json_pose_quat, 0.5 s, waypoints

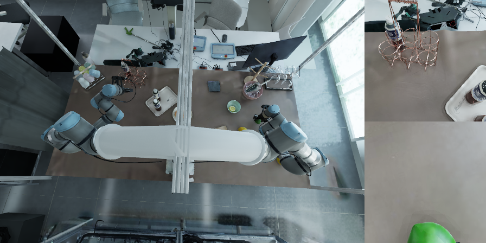R 400 -751 42, 0 -1 -100, -28 -96 1, 56. L 498 465 386, 50 0 -87, -1 -100 0, 88. Camera -142 -11 1583, 31 0 -95, 4 -100 1
{"right": {"position": [0.400, -0.751, 0.042], "rotation": [0.003, 0.990, -0.141, 0.000], "gripper": 0.056}, "left": {"position": [0.498, 0.465, 0.386], "rotation": [0.000, 0.967, -0.005, 0.256], "gripper": 0.088}}

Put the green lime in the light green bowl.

{"right": {"position": [0.415, -0.714, 0.113], "rotation": [-0.001, 0.978, -0.211, 0.000], "gripper": 0.026}, "left": {"rotation": [0.001, 0.966, -0.005, 0.257], "gripper": 0.087}}
